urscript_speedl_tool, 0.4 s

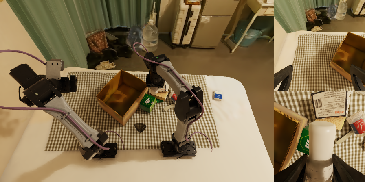R 93 724 517, 5 99 14, 99 -3 -13, 39. L -328 494 399, -4 59 81, 100 6 1, 90. Camera 935, -2 83 56, 100 2 0

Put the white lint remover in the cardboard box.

speedl(in_tool([0.057, -0.121, -0.027, -0.10, 0.17, -0.69]), a=5) # right
rq_move(155) # right
speedl(in_tool([0.000, 0.000, 0.000, 0.00, 0.00, 0.00]), a=5) # left
rq_move(0) # left
